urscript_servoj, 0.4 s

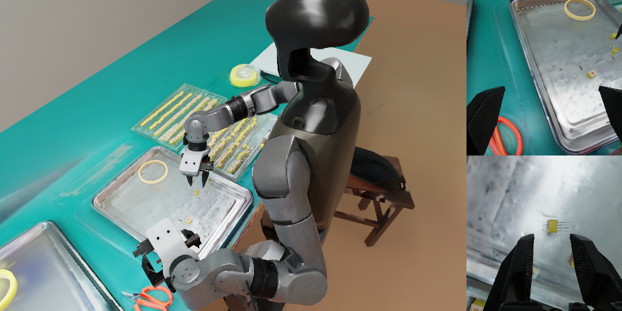R joints -65 -9 61 25 -7 34 67, 245 68 47, -16 36 -92, 92 39 0, 30. L joints 25 22 52 -35 -9 41 -70, 165 277 132, 76 -31 -58, -34 -94 5, 82. Camera -101 438 714, 35 -57 -74, -85 -53 0
servoj([-1.1394, -0.1498, 1.0654, 0.4387, -0.1170, 0.5856, 1.1726]) # right
rq_move(162) # right
servoj([0.4419, 0.3767, 0.9138, -0.6163, -0.1657, 0.7201, -1.2303]) # left
rq_move(0) # left

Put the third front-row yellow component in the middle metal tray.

servoj([-1.1327, -0.4331, 1.0701, 0.2728, -0.0909, 0.2723, 1.3353]) # right
rq_move(161) # right
